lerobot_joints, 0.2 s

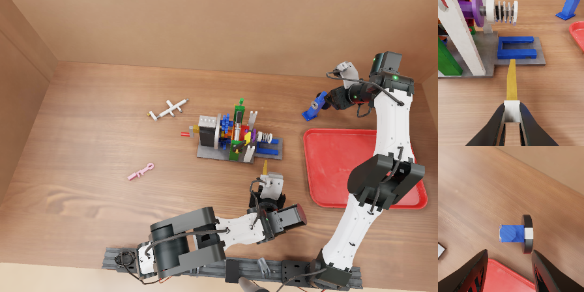R joints -12 136 135 -64 -23 -39, 557 -302 166, 47 30 -83, 53 -85 -1, 45. L joints -71 113 60 -4 -53 -51, 266 -93 69, 86 -4 -50, -4 -100 0, 14. Camera 36 57 868, 40 1 -92, 7 -100 2
{"right_j1.pos": -11.8, "right_j2.pos": 136.3, "right_j3.pos": 135.4, "right_j4.pos": -63.9, "right_j5.pos": -23.1, "right_j6.pos": -39.0, "right_grip.pos": 47, "left_j1.pos": -71.1, "left_j2.pos": 113.3, "left_j3.pos": 59.9, "left_j4.pos": -4.0, "left_j5.pos": -53.2, "left_j6.pos": -50.8, "left_grip.pos": 15}

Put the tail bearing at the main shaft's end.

{"right_j1.pos": -10.2, "right_j2.pos": 137.9, "right_j3.pos": 134.5, "right_j4.pos": -61.8, "right_j5.pos": -22.8, "right_j6.pos": -37.9, "right_grip.pos": 46, "left_j1.pos": -71.1, "left_j2.pos": 113.3, "left_j3.pos": 59.9, "left_j4.pos": -3.9, "left_j5.pos": -53.2, "left_j6.pos": -50.8, "left_grip.pos": 0}
